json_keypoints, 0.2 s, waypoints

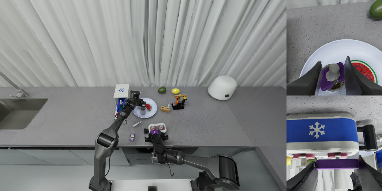R 272 -38 92, 80 7 -59, -8 100 1, 49. L 545 69 117, 73 -21 -65, -28 -96 -1, 30. Camera -64 31 822, 69 0 -73, -2 -100 -2
{"right": {"points": [175.9, -46.3, 162.4, 275.2, -72.6, 91.3, 269.8, -3.7, 91.8]}, "left": {"points": [456.8, 94.3, 194.3, 537.8, 45.3, 116.6, 551.7, 92.8, 116.9]}}

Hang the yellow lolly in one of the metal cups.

{"right": {"points": [176.1, -46.1, 162.2, 273.4, -51.6, 91.0, 271.5, -24.8, 91.4]}, "left": {"points": [444.3, 101.4, 200.4, 524.8, 51.6, 122.6, 539.4, 99.5, 123.2]}}
